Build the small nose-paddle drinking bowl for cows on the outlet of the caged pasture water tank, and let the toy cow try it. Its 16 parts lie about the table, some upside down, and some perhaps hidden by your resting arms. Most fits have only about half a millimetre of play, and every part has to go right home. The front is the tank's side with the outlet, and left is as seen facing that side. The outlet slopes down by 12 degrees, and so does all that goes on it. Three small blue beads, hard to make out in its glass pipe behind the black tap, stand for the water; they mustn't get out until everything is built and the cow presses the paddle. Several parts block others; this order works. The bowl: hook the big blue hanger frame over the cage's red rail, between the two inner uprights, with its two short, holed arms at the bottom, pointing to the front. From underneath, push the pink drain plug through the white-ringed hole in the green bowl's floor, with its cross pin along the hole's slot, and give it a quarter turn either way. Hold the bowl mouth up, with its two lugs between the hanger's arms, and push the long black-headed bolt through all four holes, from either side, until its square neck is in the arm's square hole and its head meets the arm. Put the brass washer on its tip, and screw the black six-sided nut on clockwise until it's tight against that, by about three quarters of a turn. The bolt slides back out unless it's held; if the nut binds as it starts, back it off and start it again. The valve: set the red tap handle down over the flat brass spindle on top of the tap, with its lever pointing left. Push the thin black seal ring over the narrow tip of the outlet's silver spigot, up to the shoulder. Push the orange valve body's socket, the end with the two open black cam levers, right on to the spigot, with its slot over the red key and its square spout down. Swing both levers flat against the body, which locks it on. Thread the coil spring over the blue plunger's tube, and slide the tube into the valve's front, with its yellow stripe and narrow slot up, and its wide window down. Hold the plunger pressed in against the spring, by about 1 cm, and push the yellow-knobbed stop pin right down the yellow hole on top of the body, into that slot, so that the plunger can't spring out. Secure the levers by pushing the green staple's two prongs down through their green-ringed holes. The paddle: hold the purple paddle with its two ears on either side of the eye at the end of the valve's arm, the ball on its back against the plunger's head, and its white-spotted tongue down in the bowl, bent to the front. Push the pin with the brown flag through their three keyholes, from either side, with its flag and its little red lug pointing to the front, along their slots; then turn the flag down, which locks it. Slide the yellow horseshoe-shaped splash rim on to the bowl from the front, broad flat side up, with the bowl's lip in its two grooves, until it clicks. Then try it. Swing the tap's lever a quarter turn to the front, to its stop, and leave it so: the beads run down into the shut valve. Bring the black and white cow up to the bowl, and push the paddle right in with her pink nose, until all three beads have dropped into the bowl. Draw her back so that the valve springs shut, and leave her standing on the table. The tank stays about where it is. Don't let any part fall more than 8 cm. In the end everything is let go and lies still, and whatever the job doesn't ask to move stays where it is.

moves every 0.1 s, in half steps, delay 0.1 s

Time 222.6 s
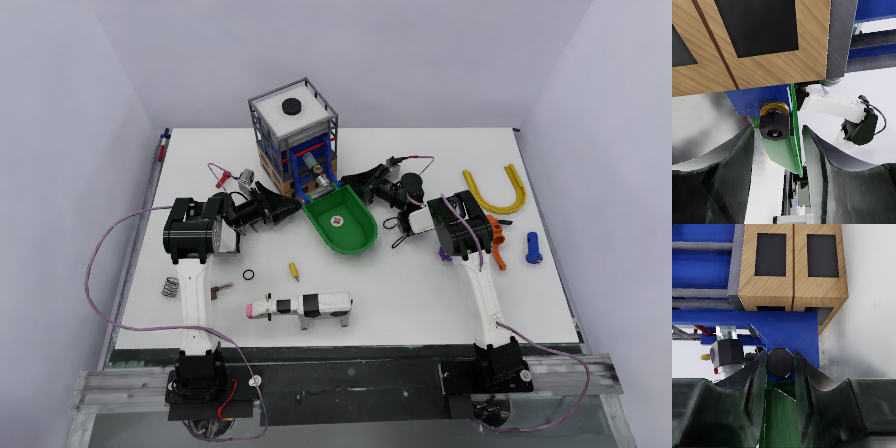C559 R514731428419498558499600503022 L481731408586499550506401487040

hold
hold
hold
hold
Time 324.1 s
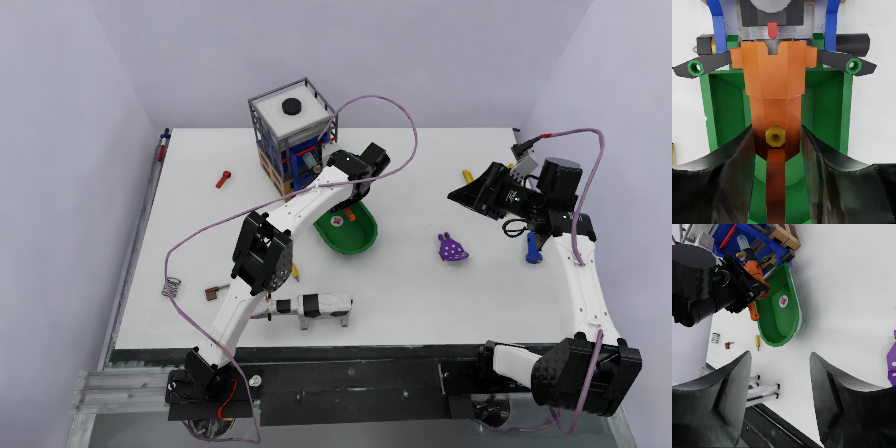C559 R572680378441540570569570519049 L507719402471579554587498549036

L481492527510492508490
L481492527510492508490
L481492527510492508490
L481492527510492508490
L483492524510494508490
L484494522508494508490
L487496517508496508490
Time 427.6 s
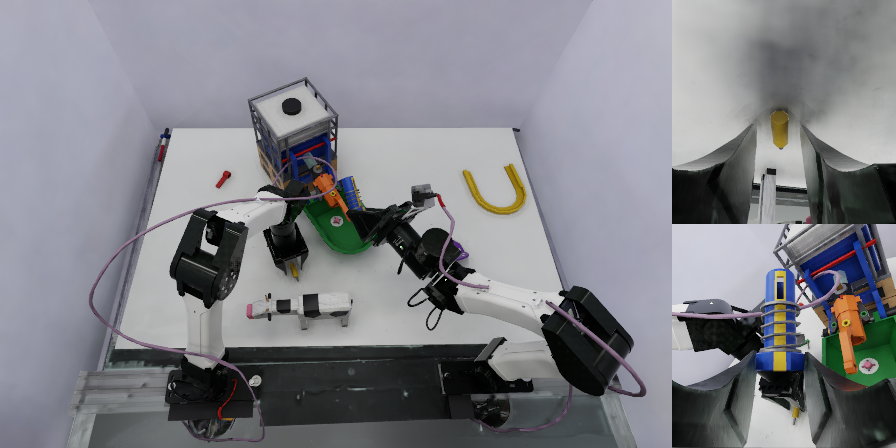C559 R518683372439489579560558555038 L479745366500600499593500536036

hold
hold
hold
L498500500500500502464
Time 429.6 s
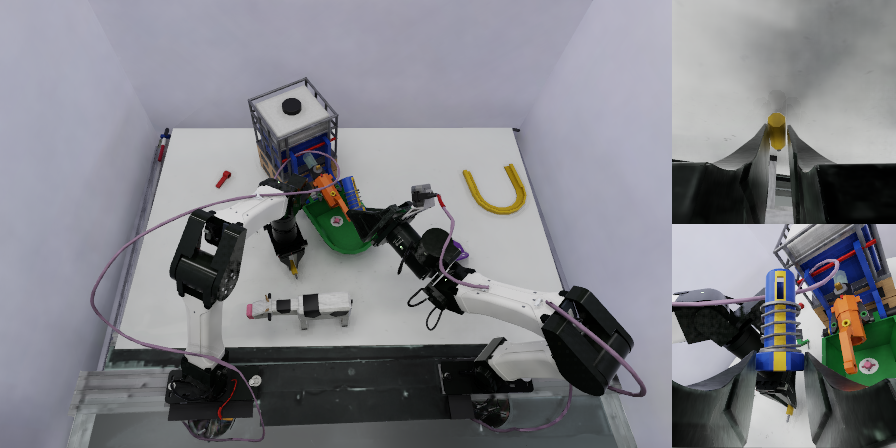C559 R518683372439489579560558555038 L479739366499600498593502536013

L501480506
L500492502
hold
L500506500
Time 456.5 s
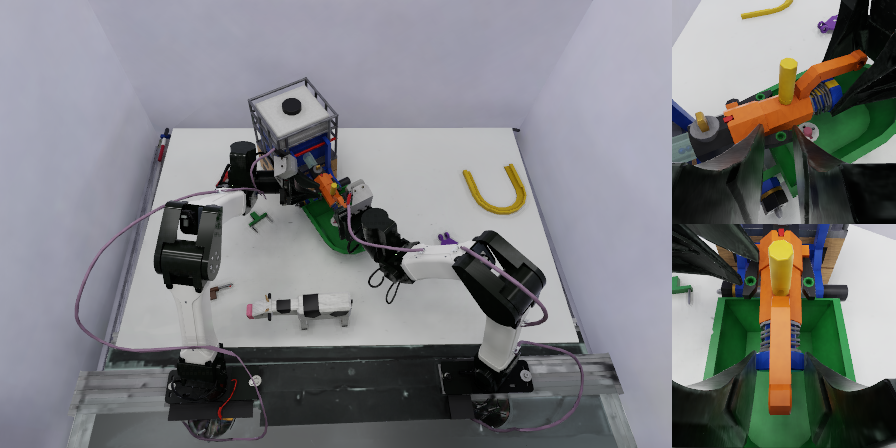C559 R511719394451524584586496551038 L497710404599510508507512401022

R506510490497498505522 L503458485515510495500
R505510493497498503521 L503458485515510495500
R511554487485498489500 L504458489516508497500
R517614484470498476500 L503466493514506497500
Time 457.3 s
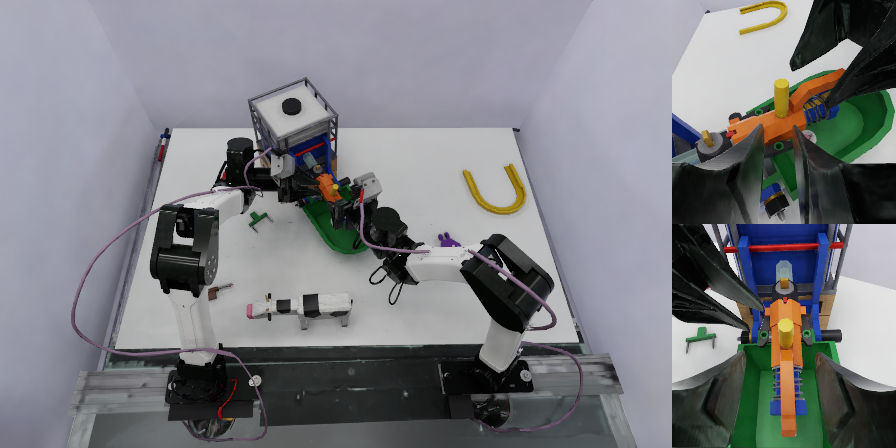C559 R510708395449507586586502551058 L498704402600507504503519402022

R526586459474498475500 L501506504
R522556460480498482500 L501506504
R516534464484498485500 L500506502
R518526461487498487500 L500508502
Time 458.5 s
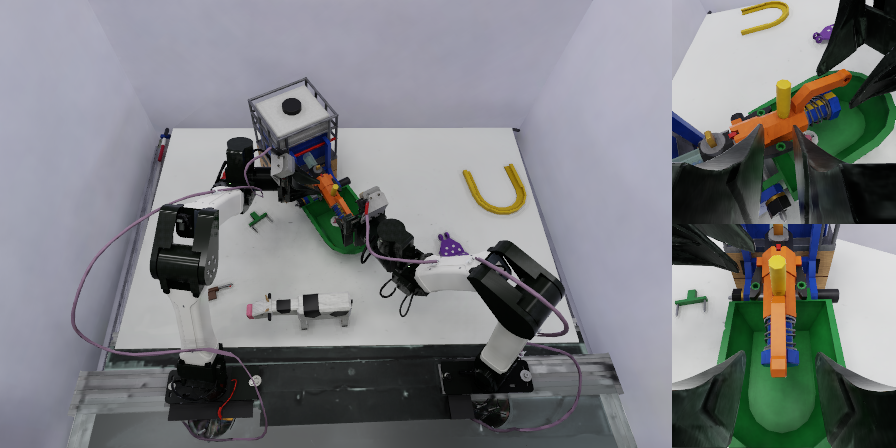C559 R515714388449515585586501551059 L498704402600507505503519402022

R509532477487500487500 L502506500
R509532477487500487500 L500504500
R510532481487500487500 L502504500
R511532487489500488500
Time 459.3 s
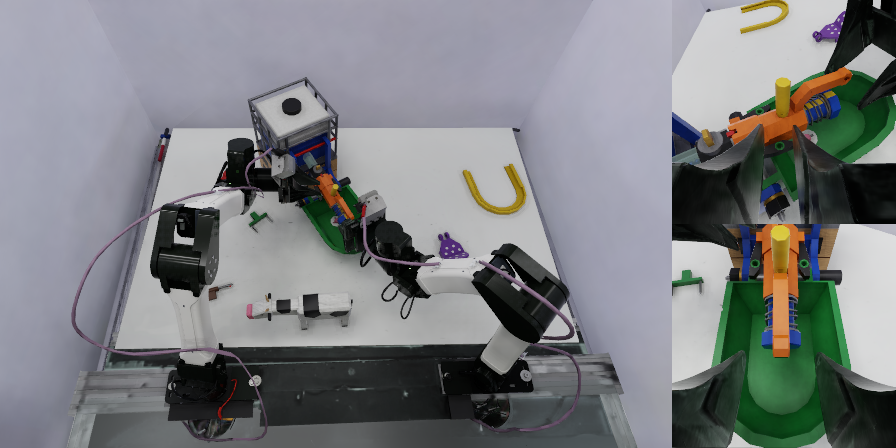C559 R516718385451523584586499551059 L498705402600508505503518402022

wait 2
R496496501
R496496501
R496496499
R496496501
R496496501
R498496500
R498496500
R498496500 L486504501490490502500
R498496500 L472506502479480505500
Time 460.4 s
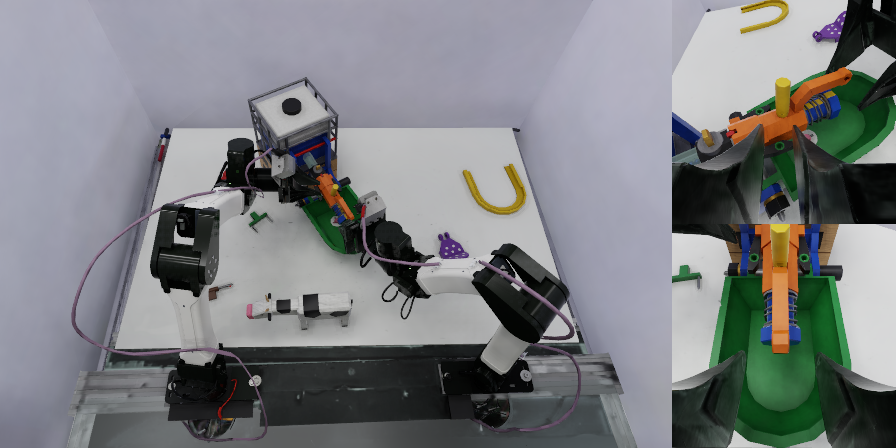C559 R516718385450524584586499551059 L498705402600508505504518402022

R498496500 L459508501469470507500
R498496500 L454496504467464509500
L446482504467460509500
L444476506467458509500
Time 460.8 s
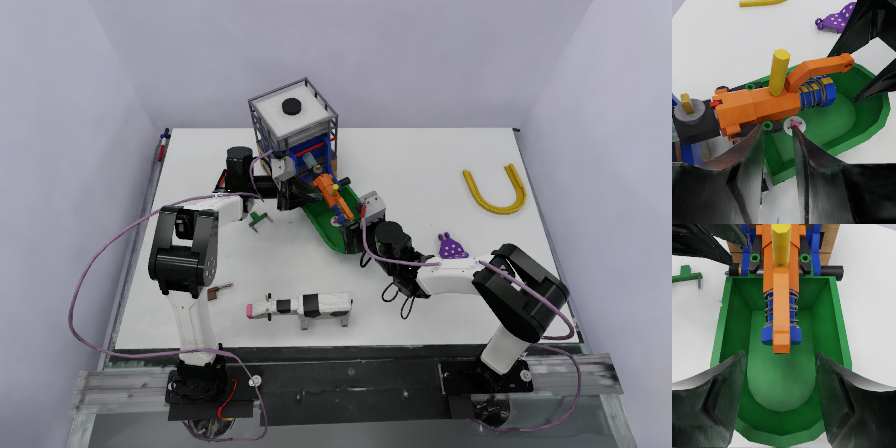C559 R516718385450523584586499551059 L494710401598514516516501401022

L444482504467456509500
L444490504465456508500
L446496504463456508505
L444496504462456506505
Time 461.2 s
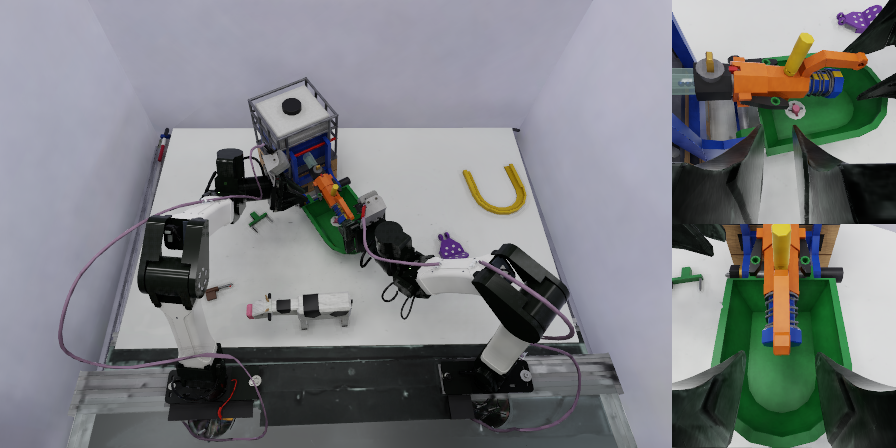C559 R516717385450523584586499551059 L488711401592523531535486407023

L446494504462456506505
L448494503462456506500
L449494503462456506500
L451494503462458504500
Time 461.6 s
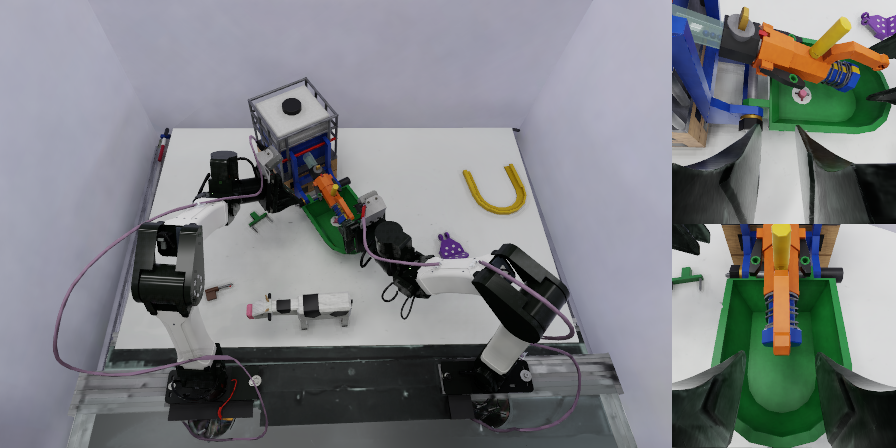C559 R516717385450523584586499551059 L482713402584533543552471420028

L454494504462458504500
L454492506462458502500
L455488508464458504500
L456480514466458503500
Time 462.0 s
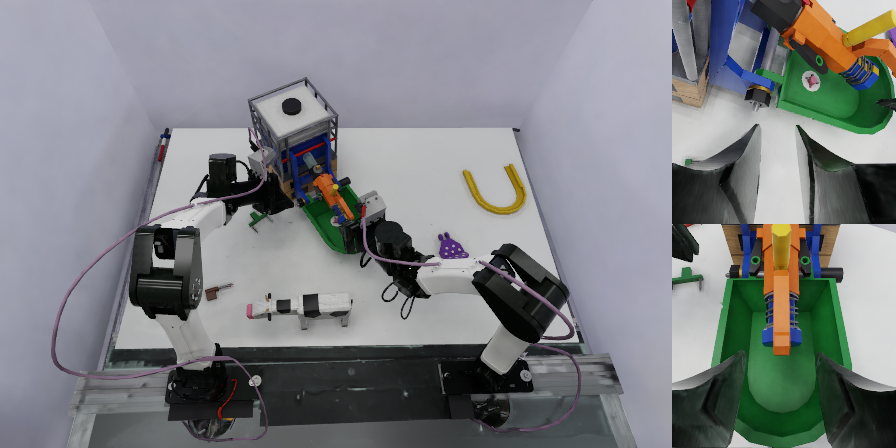C559 R516717385450523584586499551059 L477718401575546548566456439028

L458474515468458505500
L460474515468458505500
L460478513469458507505
L462484513467458507505
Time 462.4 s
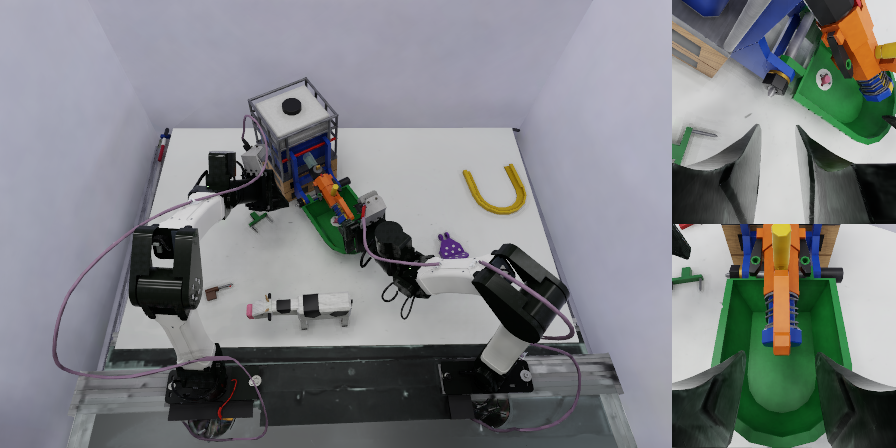C559 R516717385450523584586499551059 L473719402564558551577449461029

L462488513467458509505
L462494513465458510500
L461504511463456510500
L461512507462456513500
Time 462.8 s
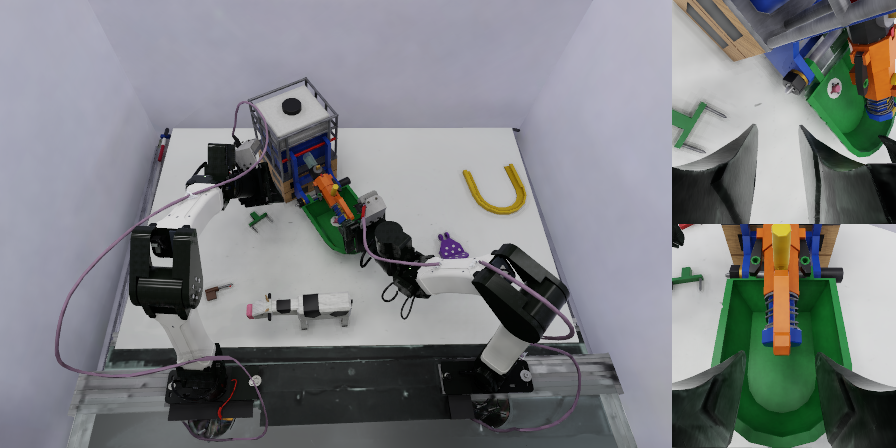C559 R516717385450523584586499551059 L469719404551568553584449485033

L462514504462456515500
L462510504463458516500
L464508504465458518500
L464510502466458520500
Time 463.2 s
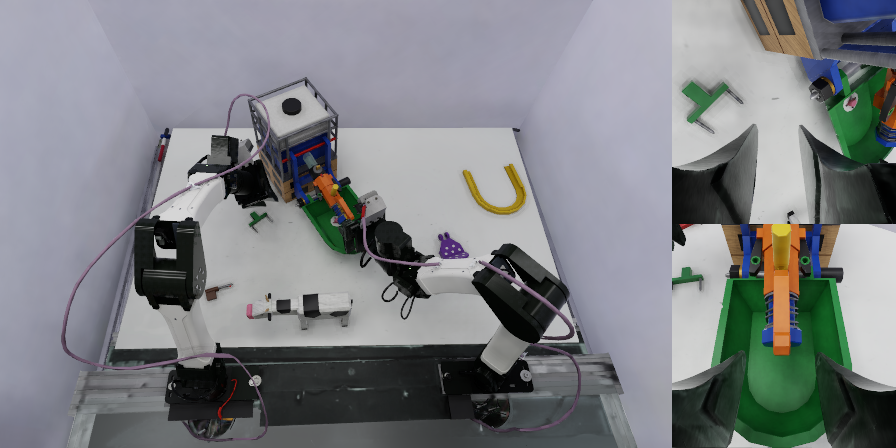C559 R516717385450523584586499551059 L464722405536580547588454511033

L463512498466456522500
L463512498466456524500
L461512498469456525500
L458512497469456527500
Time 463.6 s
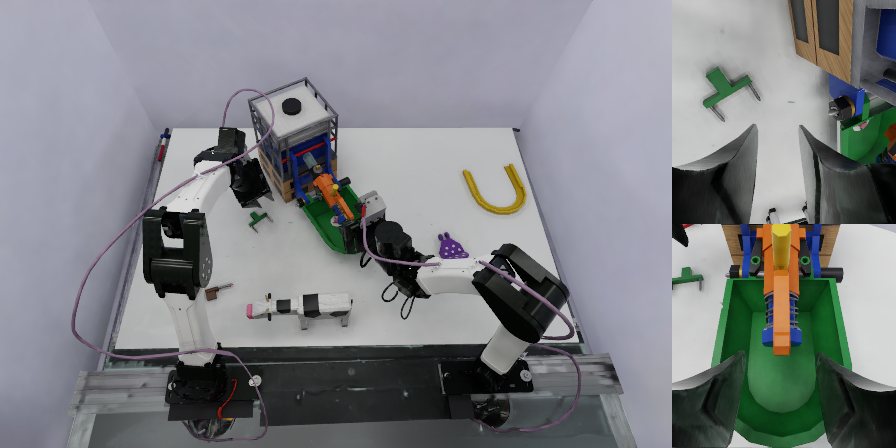C559 R516717385450523584586499551059 L461725406519590539588466535033

L456512495470458531500
L456510493472458533500
L455512492473458537500
L457514489474458539500
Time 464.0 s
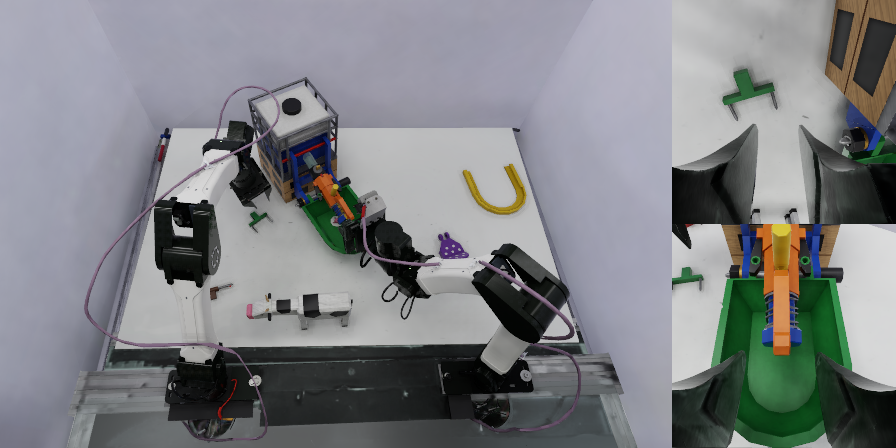C559 R516717385450523584586499551059 L456729407501596529583483554033

L461516490480468531500
L464514487486478521500
L468510485491486514500
L472504492496492511500
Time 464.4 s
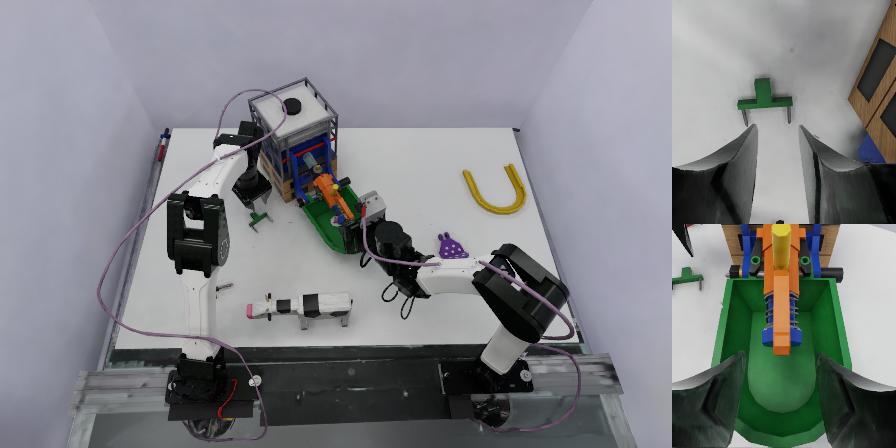C559 R516717385450523584586499551059 L454733407488597521577496564033

L474508495498494509500
L474512495496494509500
L475516497497494507500
L478512501499496506500
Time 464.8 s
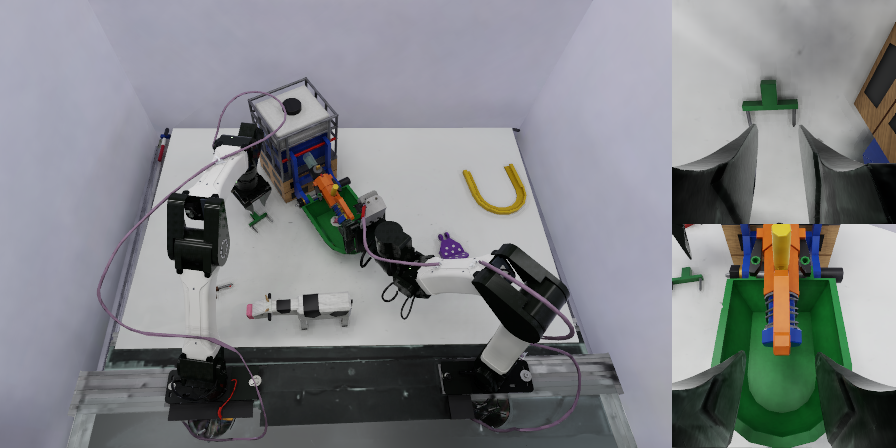C559 R516717385450523584586499551059 L453734406486597519576498565033

L480506500499496506500
L480500502499496506500
L480498502499496506500
L480498502499498506500
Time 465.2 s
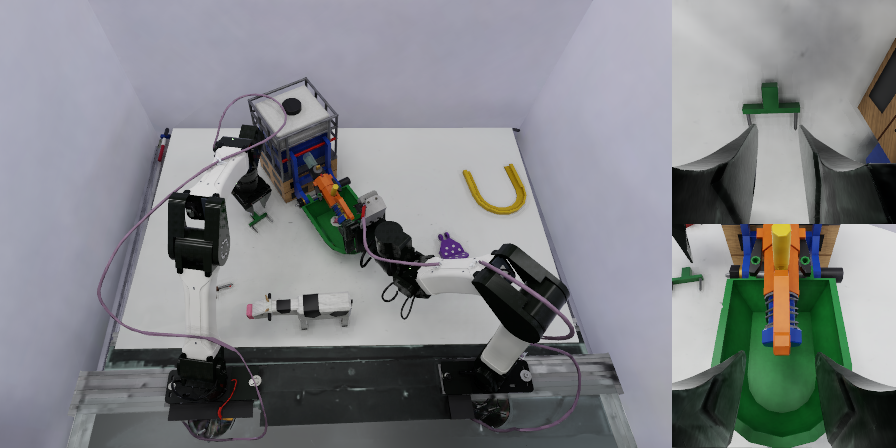C559 R516717385450523584586499551059 L453735406486597519576498565033

L480496502501498506500
L482494502501498506500
L486494501
L490494502
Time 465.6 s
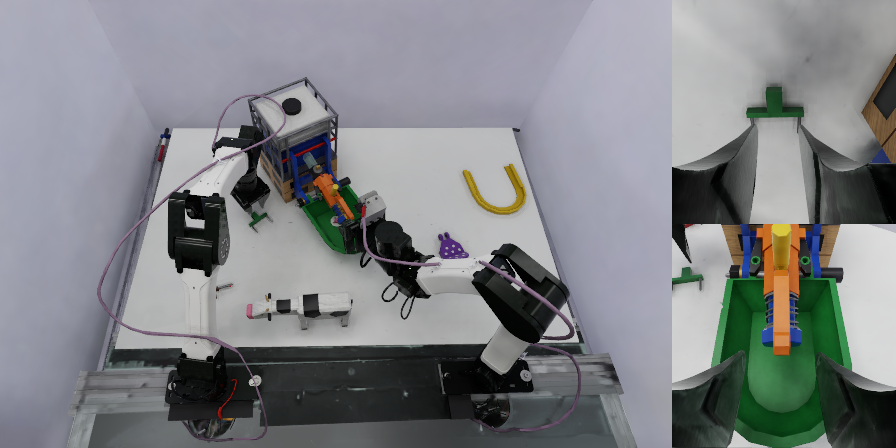C559 R516717385450523584586499551059 L451736406484597519575500566033

L496494501
L500494500
L502494500
L502494500
L502494500
L502494500
L502494500
L502496500
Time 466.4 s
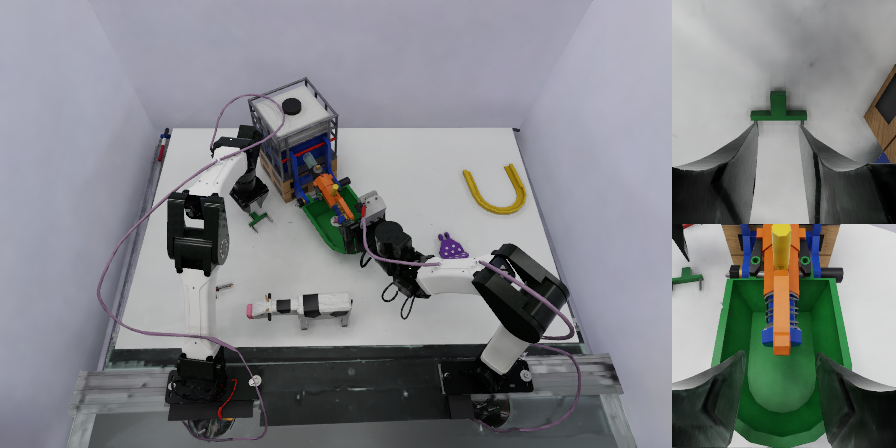C559 R516717385450523584586499551059 L451735407483597519575500566033

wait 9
L499512504
L495524505
L495532507
L493540508
L493546506
L490550502
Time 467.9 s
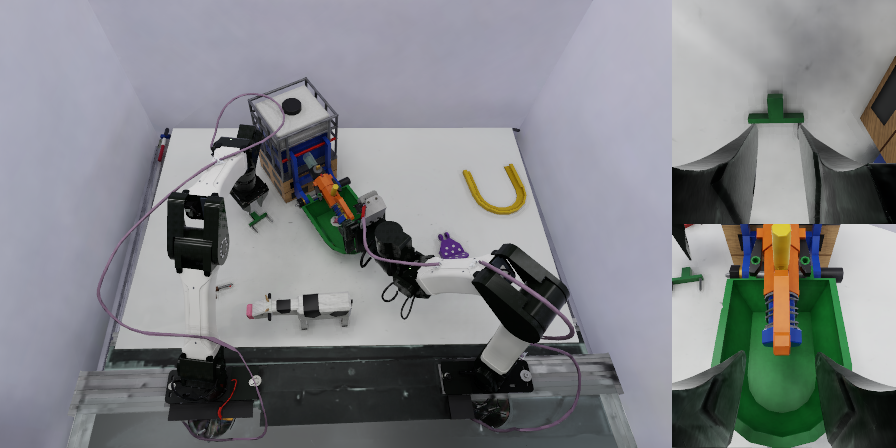C559 R516717385450523584586499551059 L451736408483596521575499566033

L492546502
L494550499
L493554497494500499500
L493558497494500499500
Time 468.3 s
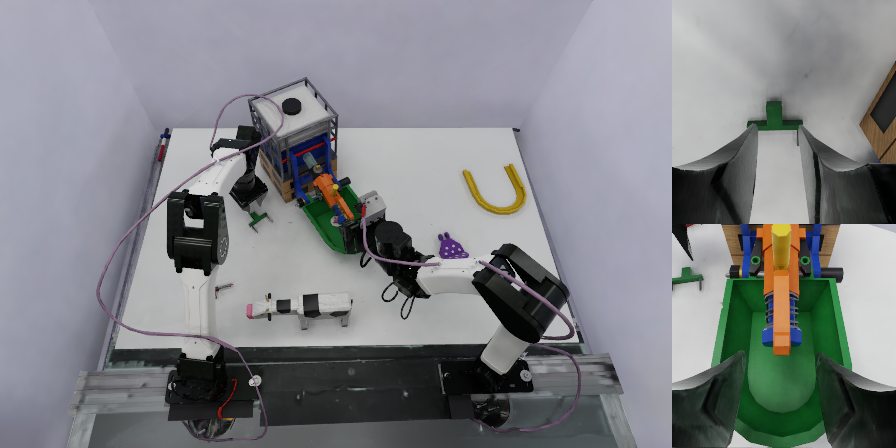C559 R516717385450523584586499551059 L450737409483596522575498566033

L493554497494500499500
L495548495494500499500
L497542495
L497538495
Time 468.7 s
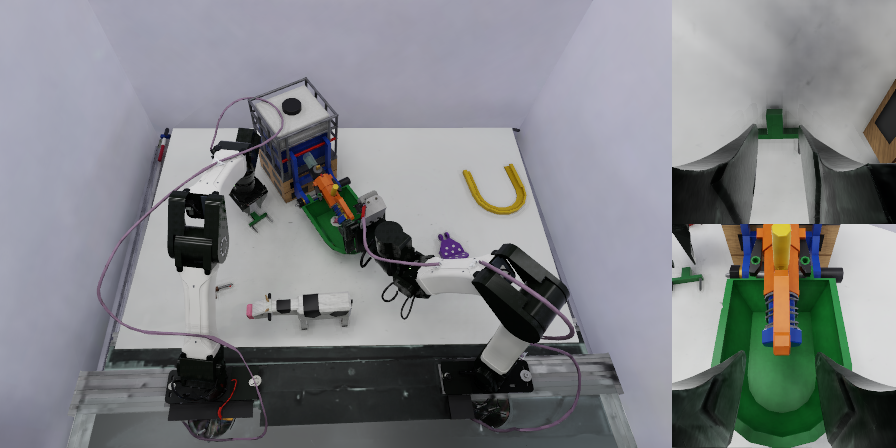C559 R516717385450523584586499551059 L450739409483596521576499565033

L496538493494498499500
L496538493494498499500
L496534493
L499522496
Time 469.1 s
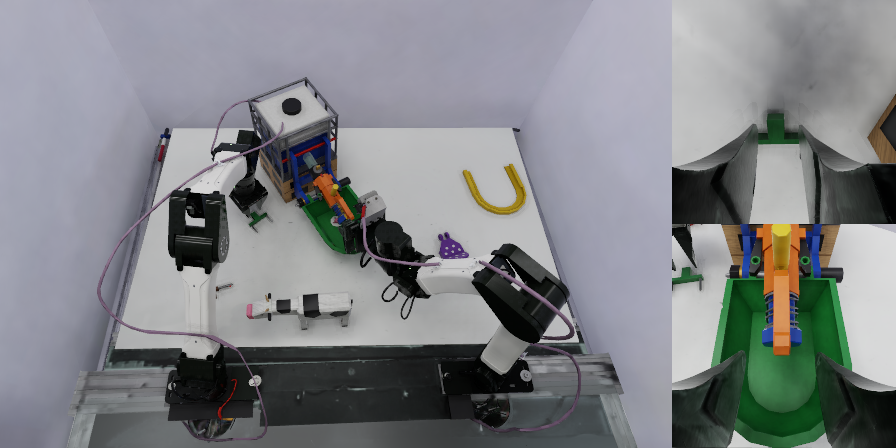C559 R516717385450523584586499551059 L449743408483597519575501566033

L502508500
L503498503
L503496503
L503496503
L502496502
L502496502
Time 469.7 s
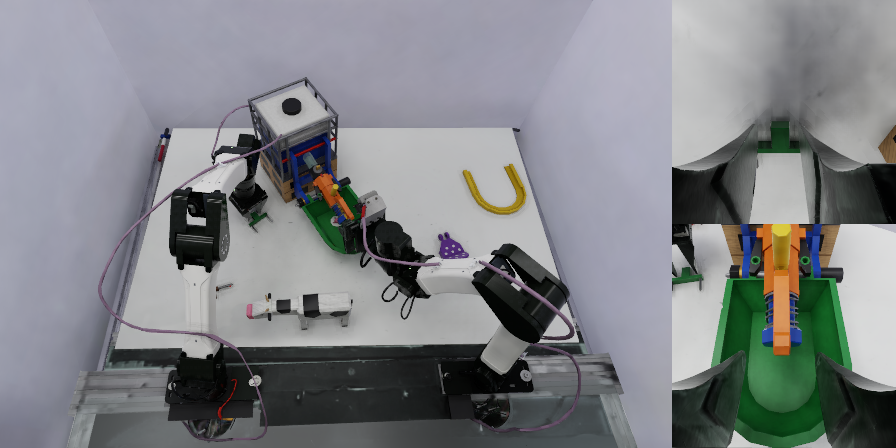C559 R516717385450523584586499551059 L449745408483597518575501566033

hold
hold
hold
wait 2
L500498498500500500467
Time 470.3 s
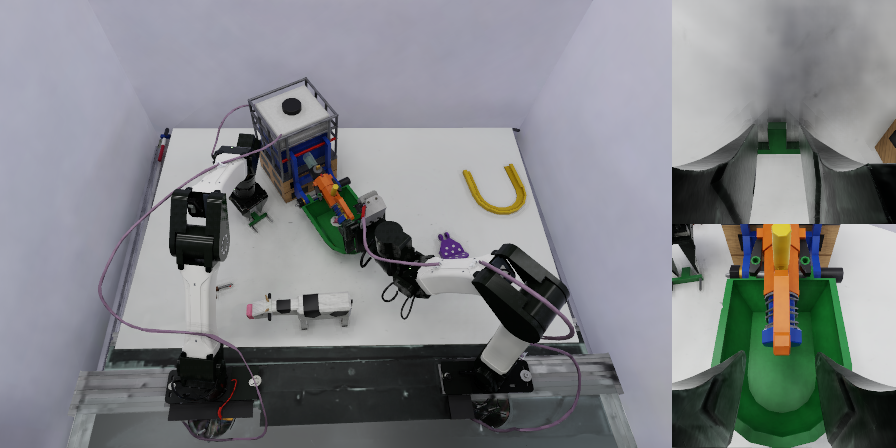C559 R516717385450523584586499551059 L449745408483597519575500566033

L500498498500500500467
L500498498500500500479
L500498498500500500486
L500498498500500500486
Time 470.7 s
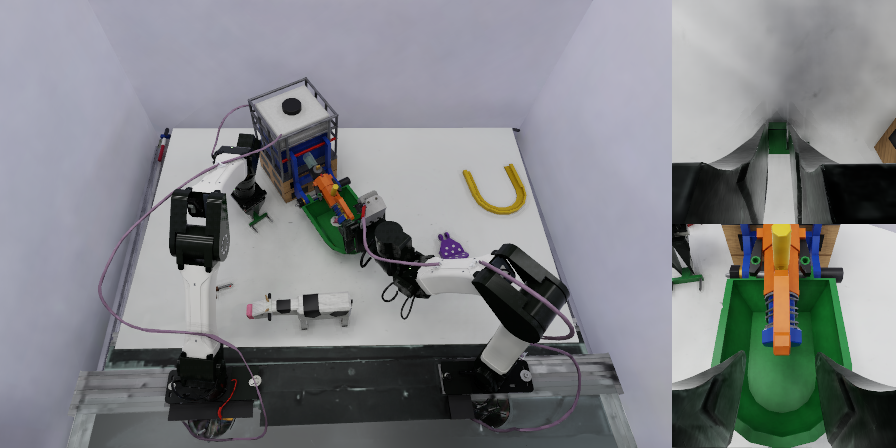C559 R516717385450523584586499551059 L449745408483597519575500566015

L500498498500500500486
L499486496
L499476496
L499452496
L499428496
L500428502
L500436510506500499490
L499454506
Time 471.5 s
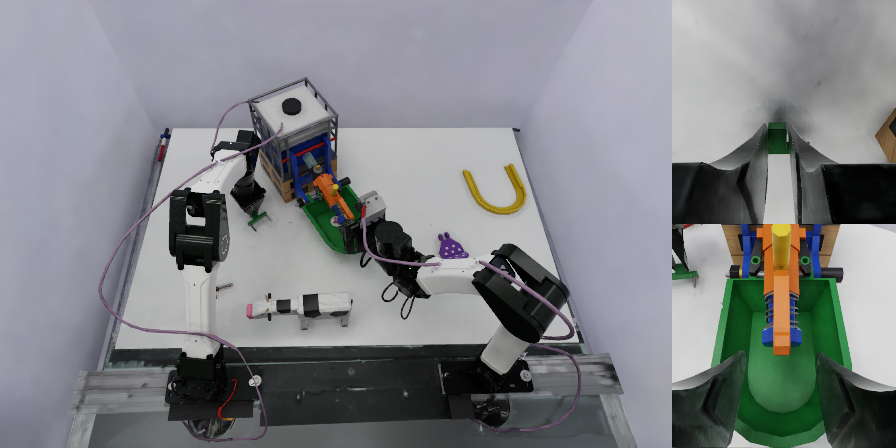C559 R516717385450523584586499551059 L449740407483597517575502566015

L501466506
L500470510
L501470512508500498490
L501472512508500498490
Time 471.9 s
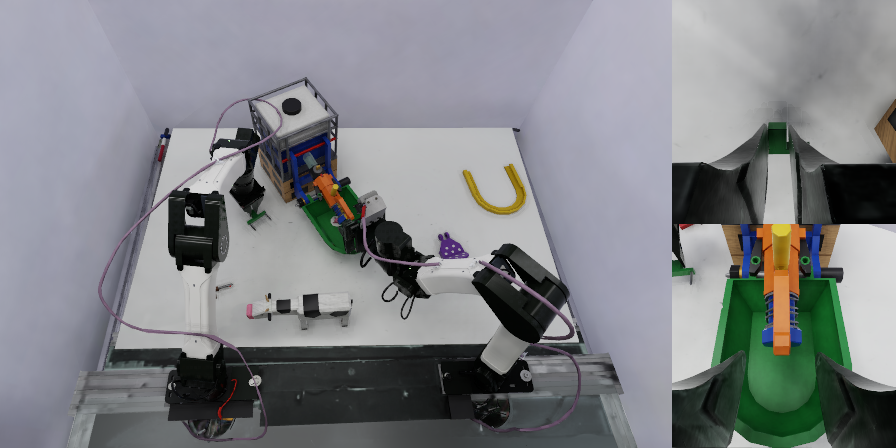C559 R516717385450523584586499551059 L449738407483597516575502566015

L500478508
L499486506
L499494504
hold
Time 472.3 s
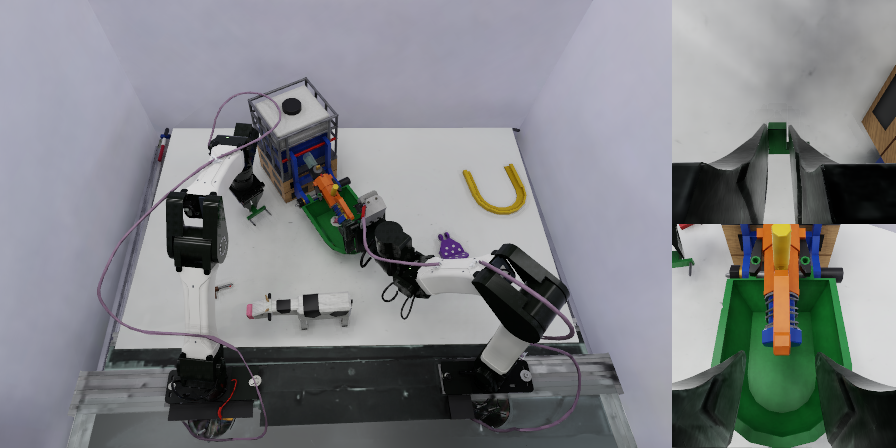C559 R516717385450523584586499551059 L449735408484597519575500566015

L500504500
L502504500
L502504500
L500504500
L500504500
hold
L500504500
hold
L500504500
R506486480503488497505 L516492482499516496490
R514472460509474496505 L531480464498532490490
R514460442512462499508 L542470450499544486490
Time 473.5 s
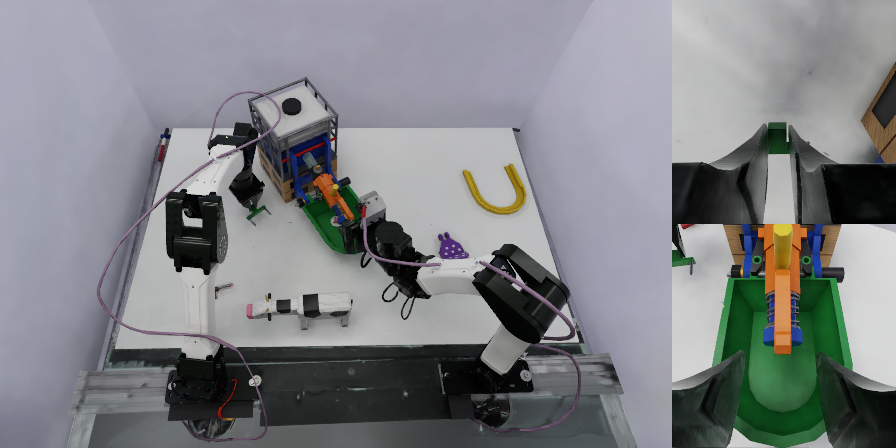C559 R517717383447522582584499555063 L450735407486597518577499563015

R510454436515454501500 L545460445502552481490
R500458443511452504507 L550456450506556480490
R489468443510450506500 L555462451508560480490
R478474446504448507506 L557470451508560480490
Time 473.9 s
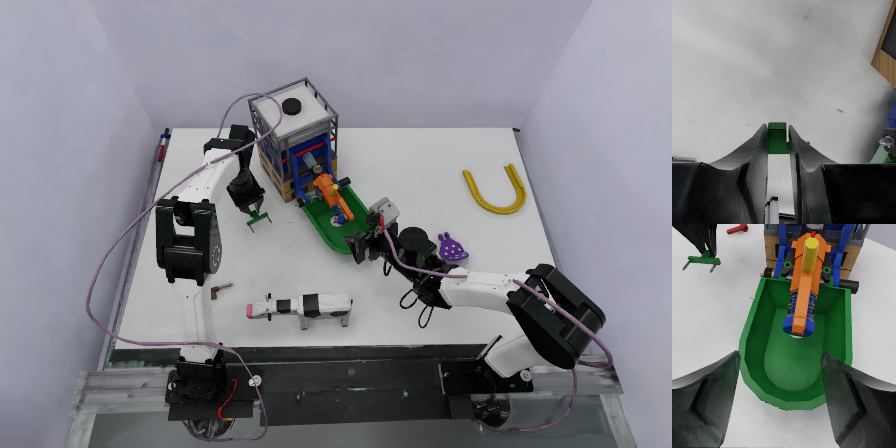C559 R518708374431515570571499570071 L454728398499598521589491545015

R474480446500448510500 L555474451510560481490
R470478449498448511505 L553474453512560481490
R470478447496448511500 L552474456515560482490
R467474446497446513500 L551474460515560482490
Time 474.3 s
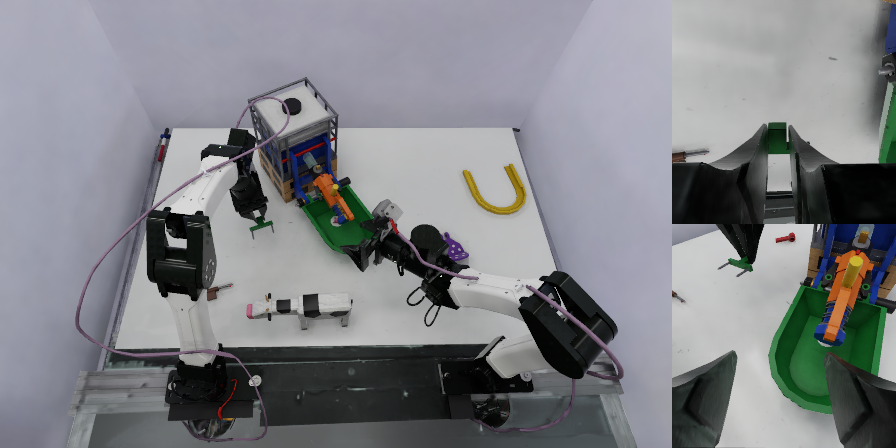C559 R515706367416513553553503585076 L460723391513597523596483521015

R466470446495446513500 L551476460517560484490
R464464449497446513500 L549480462517562486490
R463458453499446515500 L547482463517562486490
R460460460501446512500 L548482467519562485490
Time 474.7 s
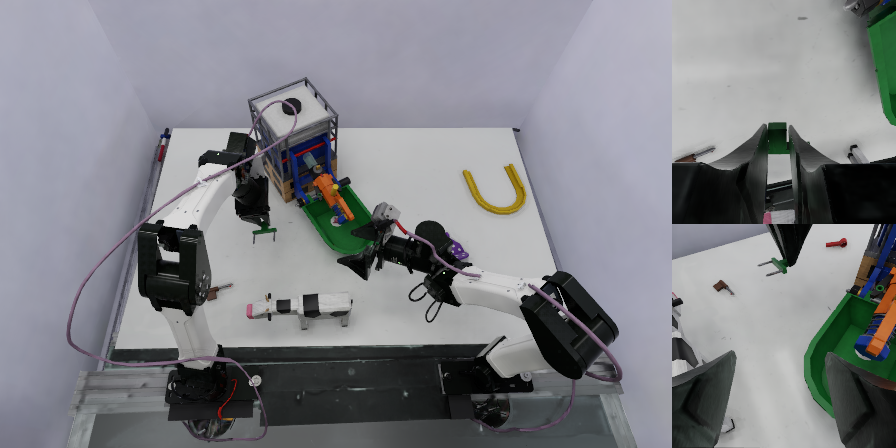C559 R511702359405509530531508595076 L465718385525594524597476495016

R460470466500446510500 L548482467519560485490
R447482475499460506500 L549482464519560484490
R437486483499476504500 L551480464519560484490
R449490491501488504500 L553480464518560482490
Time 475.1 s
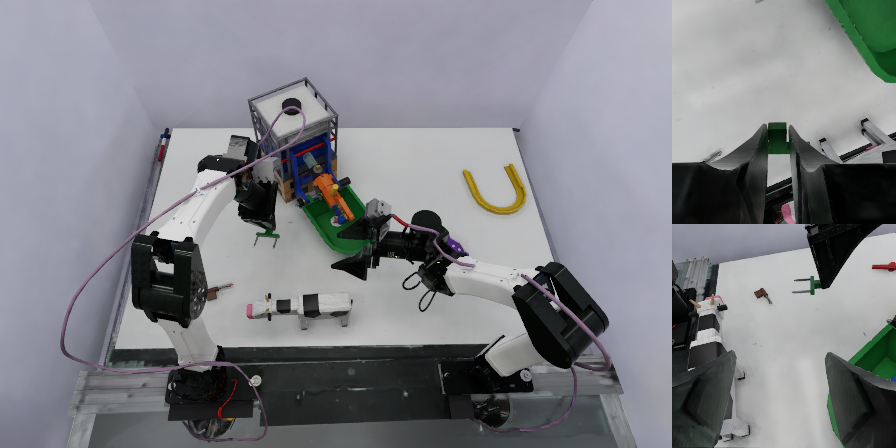C559 R505699356401505511512510599076 L470714380536590524591472469016

R464492494500492502500 L555480463518560480490
R485496505 L554480459518560478490
R493498514 L556480457517560476490
R493500514 L555480453517560474490
